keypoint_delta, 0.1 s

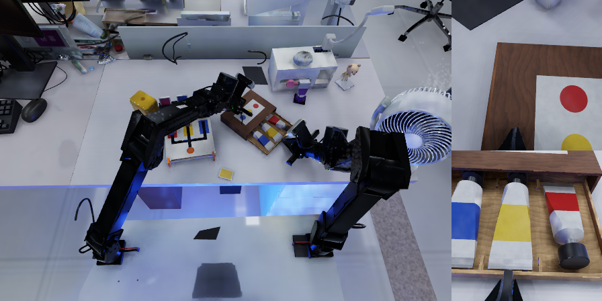R 222 811 479, -62 52 59, 69 0 73, 6. L 64 783 628, 46 70 54, 76 0 -65, 0. Camera 832, 1 88 48, 100 -1 0

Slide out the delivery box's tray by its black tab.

R507500492506503503498503495 L500500500500500500500500500
